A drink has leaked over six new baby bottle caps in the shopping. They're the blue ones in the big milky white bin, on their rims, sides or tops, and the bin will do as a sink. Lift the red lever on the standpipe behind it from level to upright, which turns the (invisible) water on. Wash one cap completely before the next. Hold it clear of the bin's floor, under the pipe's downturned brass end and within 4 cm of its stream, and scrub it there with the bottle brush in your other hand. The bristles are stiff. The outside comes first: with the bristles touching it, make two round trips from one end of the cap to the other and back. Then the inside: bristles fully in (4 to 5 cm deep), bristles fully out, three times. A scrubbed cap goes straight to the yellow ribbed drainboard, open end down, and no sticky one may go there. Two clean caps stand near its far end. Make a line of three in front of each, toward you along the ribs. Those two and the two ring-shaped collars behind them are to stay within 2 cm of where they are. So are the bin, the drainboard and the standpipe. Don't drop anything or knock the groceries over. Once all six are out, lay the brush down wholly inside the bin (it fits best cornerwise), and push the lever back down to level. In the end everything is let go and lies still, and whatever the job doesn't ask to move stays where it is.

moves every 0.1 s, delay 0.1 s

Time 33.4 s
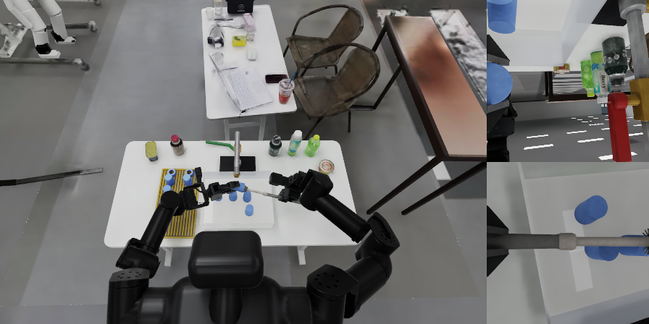C560 R554787364469595506517499598015e606711290 L499775376593515534517402497037e418741288

R522506496
R500501501
R485498504
R469494507
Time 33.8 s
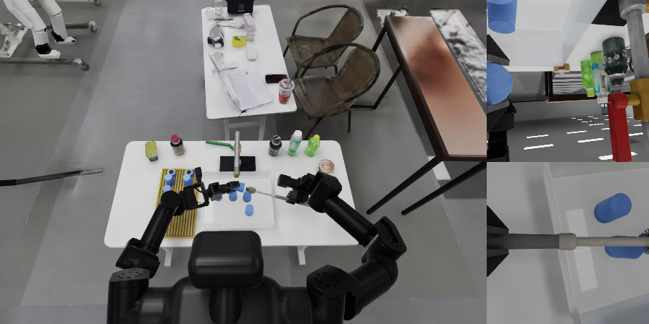C560 R556788364469595506519500598015e607710289 L499775376593515534517402497037e418741288

R462492508
R468493507
R477494505
R500499500
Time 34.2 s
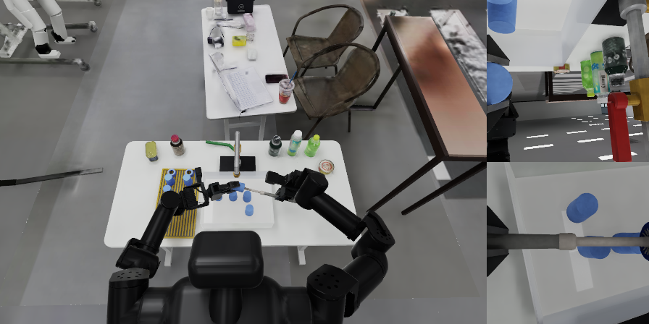C560 R545785366469595506519500598015e604712293 L499775376593515534517402497037e418741288

R514503496
R531507493
R538508492
R533507494
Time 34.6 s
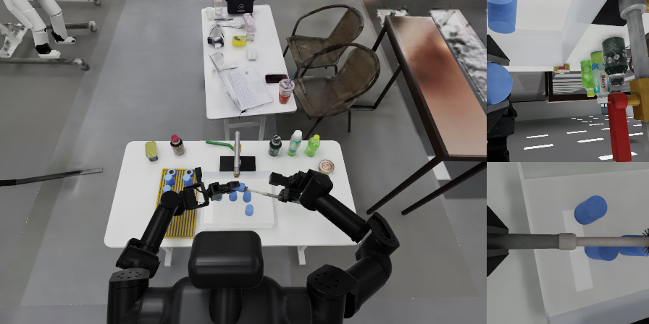C560 R554787364469595506517499598015e606711290 L499775376593515534517402497037e418741288

R522506496
R509503498
R505502499
Re499504497
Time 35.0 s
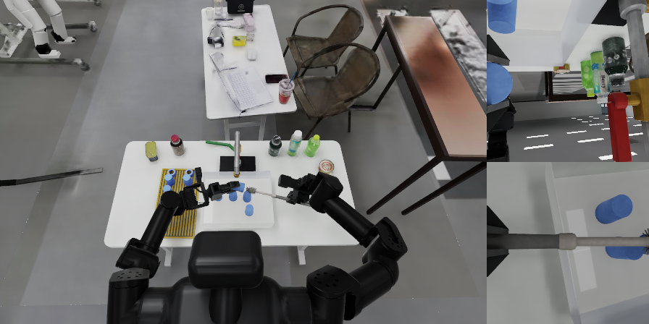C560 R559788363469595506518500598015e609710287 L499775376593515534517402497037e418741288

hold
hold
hold
hold
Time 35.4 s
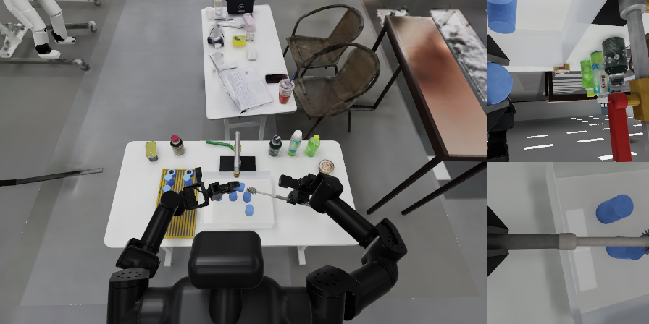C560 R559788363469595506518500598015e609710286 L499775376593515534517402497037e416740287

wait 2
L485499503500499505490
L470497505500497510490
L453497508501494519490
L447501505501493526490
L443500505503493527490
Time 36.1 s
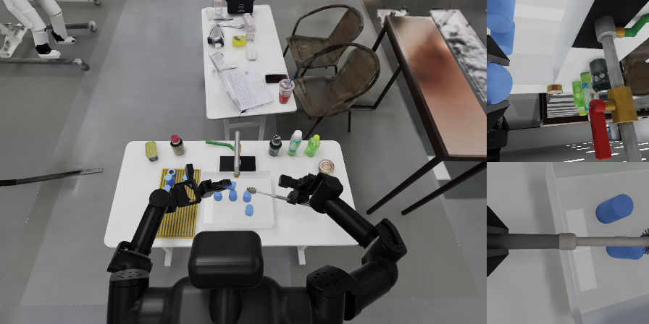C560 R559788363469595506518500598015e609710286 L483774378583540539543410499037e409739284

L442501504503493528490
L441505504503494529490
L442507504504496528490
L448514504503497529490
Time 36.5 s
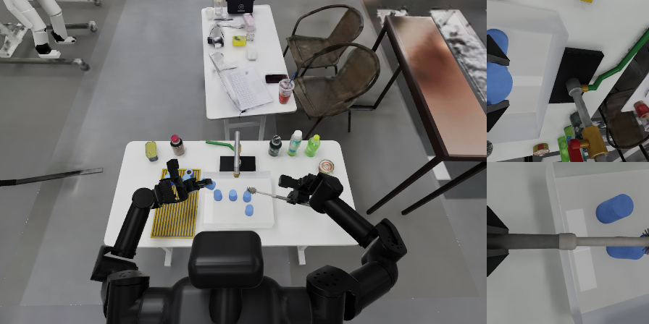C560 R559788363469595506518500598015e609710286 L459777380556568548577436501037e400736280

L455520503501496529490
L465524503500496528490
L470527504500495528490
L478532503500495525490
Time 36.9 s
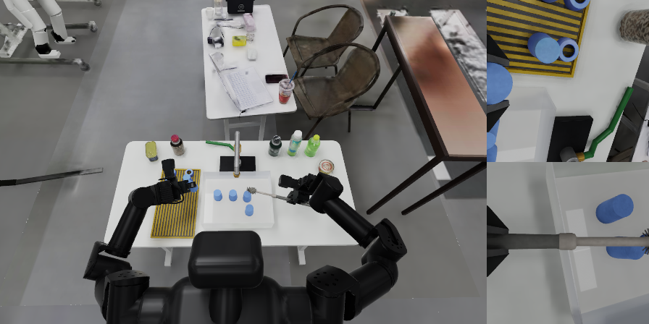C560 R559788363469595506518500598015e609710286 L441787381517585550597476507037e398735281

L485536502500496522490
L492533500499497514490
L498525499499499506490
L499517500
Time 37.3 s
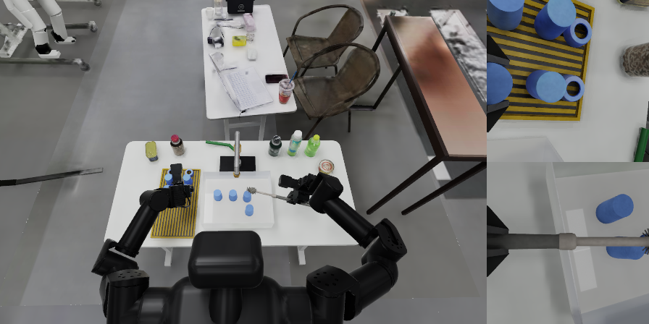C560 R559788363469595506518500598015e609710286 L436800382496586550599498512037e402736283

L500512500
L501505500
hold
hold
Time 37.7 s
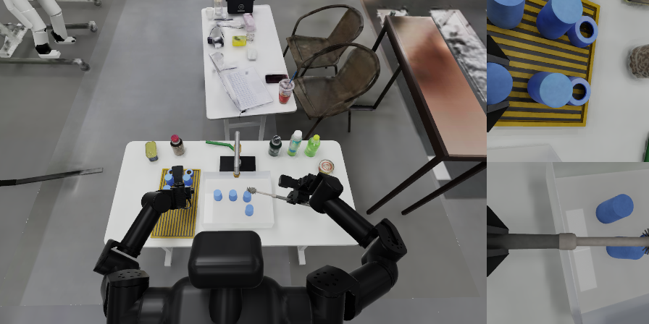C560 R559788363469595506518500598015e609710286 L436803382496586550599498512037e403737283

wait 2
L501501500500499500522
L500500500500499500522
L500492498500500500517
L500483498500500501505
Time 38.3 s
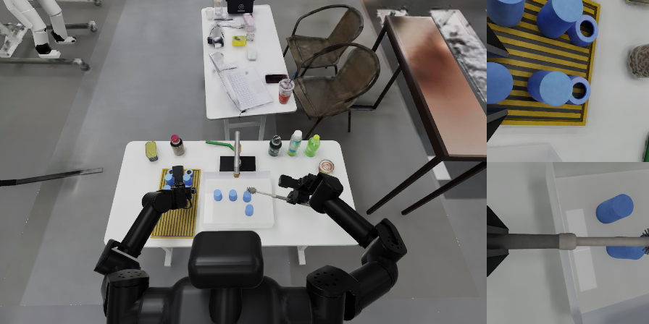C560 R559788363469595506518500598015e609710286 L436802381496587550599498512056e402737283

L502469496502501501500
L507459494503503500500
L526465493505505500500
L544474494506506500500
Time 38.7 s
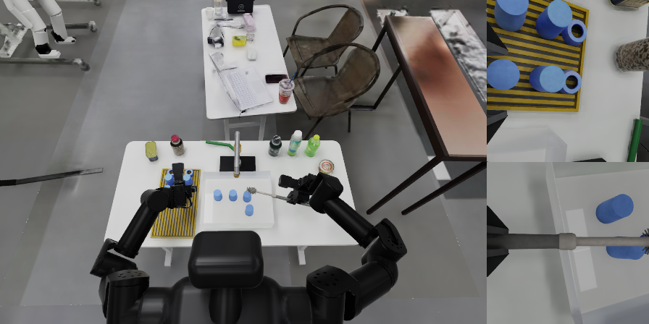C560 R559788363469595506518500598015e609710286 L441788380496585553600499509057e403737282

L562486493504506499505
L568491495504506499505
L562505494502505500500
L551518493501503501500
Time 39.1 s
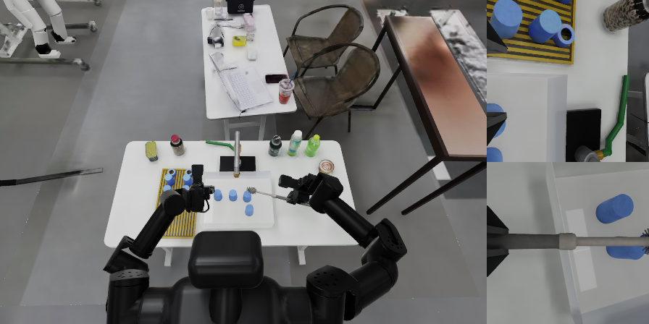C560 R559788363469595506518500598015e609710286 L465786377501582558600499500062e411741283

L531522493
L519519493
L506512496
L503505497
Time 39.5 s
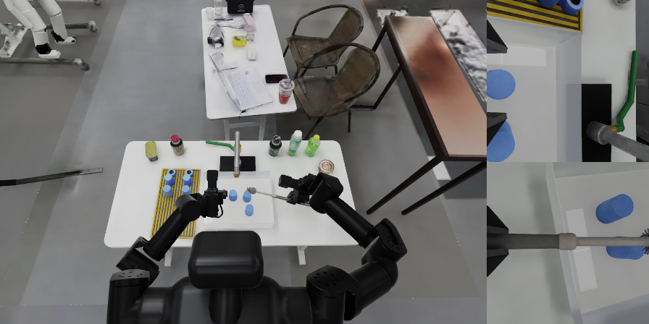C560 R559788363469595506518500598015e609710286 L474793375501582557600500499062e418743283

hold
hold
L500514505
L499528510
L499526508
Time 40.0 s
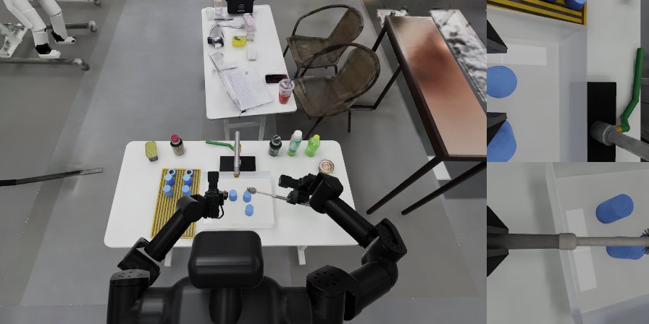C560 R559788363469595506518500598015e609710286 L474799377501582558600499499062e419743284

L500518507
L501509506500499501486
L500503503500499501486
L501499502501500500465e496497505
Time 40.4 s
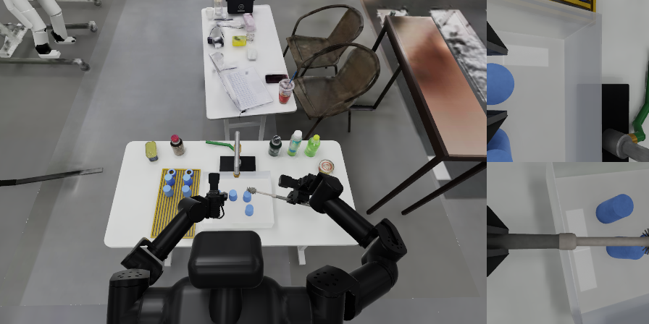C560 R559788363469595506518500598015e609710286 L474804378500582557600500500051e421743285

L500499502500500500472e495496505
L496499502500500501483
L496499502500500501486
L498499501500500501486
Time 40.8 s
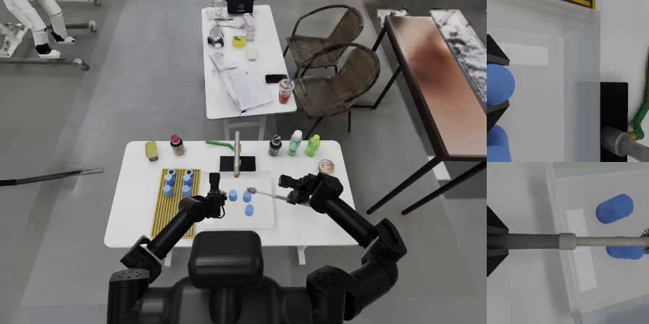C560 R559788363469595506518500598015e609710286 L474804378500582557600500500037e420742286

L499499501500500500486
L500492499500500498490
L500486496500500497490
L502482495500501489490
